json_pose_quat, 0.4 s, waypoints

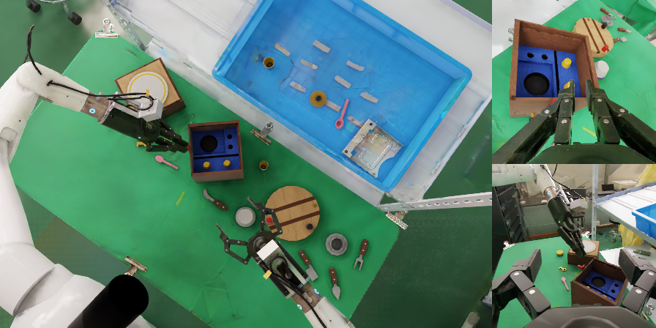R 371 -66 377, 21 97 -11, 98 -22 -1, 93. L 437 162 206, 24 -79 -56, -76 -51 40, 14. Camera 329 -141 1539, 13 10 -99, 60 -80 0
{"right": {"position": [0.371, -0.066, 0.377], "rotation": [0.422, -0.583, -0.462, -0.518], "gripper": 0.093}, "left": {"position": [0.437, 0.162, 0.206], "rotation": [0.365, 0.817, -0.333, 0.297], "gripper": 0.014}}

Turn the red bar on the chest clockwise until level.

{"left": {"position": [0.443, 0.179, 0.184], "rotation": [0.349, 0.840, -0.311, 0.276], "gripper": 0.000}}
